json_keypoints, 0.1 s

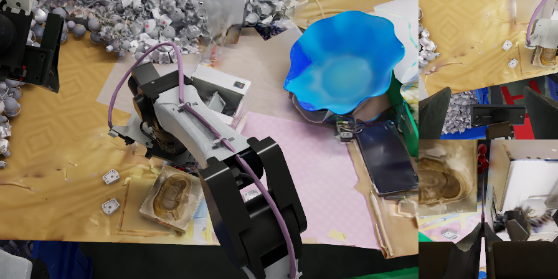R 323 28 67, 13 -3 -99, 99 -9 14, 3. L 274 277 318, 49 0 -87, 1 -100 0, 87. Camera -63 -99 802, 52 14 -84, 26 -97 0
{"right": {"points": [307.4, 32.4, 186.2, 312.0, 29.5, 65.7, 334.9, 27.3, 68.9]}, "left": {"points": [214.6, 276.1, 422.0, 274.2, 223.1, 317.6, 272.9, 330.1, 317.4]}}

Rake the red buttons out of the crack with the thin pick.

{"right": {"points": [307.2, 46.4, 183.5, 313.0, 45.1, 63.2, 332.7, 43.4, 65.9]}, "left": {"points": [214.6, 276.1, 422.1, 274.3, 223.1, 317.7, 273.0, 330.0, 317.5]}}
